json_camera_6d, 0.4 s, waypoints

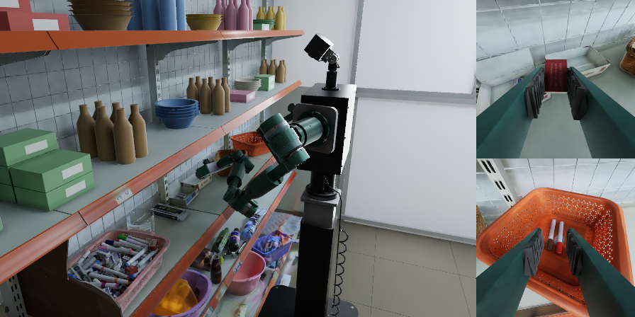R 161 -164 2331, -72 41 56, 48 -29 83, 28. L -180 78 1736, -59 31 75, 71 -24 66, 24. Camera 779, 0 -94 -34
{"right": {"position": [0.161, -0.164, 2.331], "rotation": [-0.503, -0.864, -0.014, 0.482, -0.294, 0.825], "gripper": 0.028}, "left": {"position": [-0.180, 0.078, 1.736], "rotation": [-0.386, -0.919, 0.077, 0.710, -0.243, 0.662], "gripper": 0.024}}

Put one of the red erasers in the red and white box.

{"right": {"position": [0.161, -0.164, 2.331], "rotation": [-0.504, -0.863, -0.014, 0.481, -0.295, 0.825], "gripper": 0.028}, "left": {"position": [-0.174, 0.074, 1.745], "rotation": [-0.384, -0.920, 0.083, 0.717, -0.241, 0.654], "gripper": 0.000}}
